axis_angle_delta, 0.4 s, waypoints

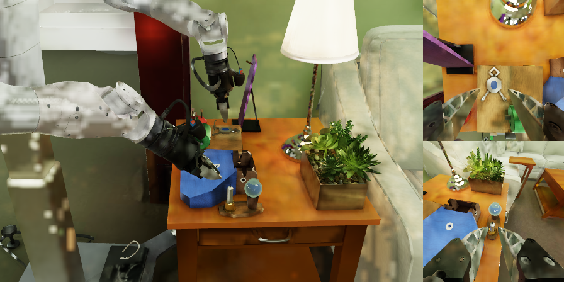R 510 -144 123, 71 20 -67, 27 -96 0, 28. L 537 247 103, 17 0 -98, 0 -100 0, 57. Camera 527 -976 681, -2 87 -49, 100 3 0

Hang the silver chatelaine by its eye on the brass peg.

right position: -0.2 0.0 -0.1; rotation: 0.26 0.89 -0.37 0.1; gripper: 2.8
left position: 0.1 -0.1 -4.8; rotation: 0.42 0.73 -0.55 0.1
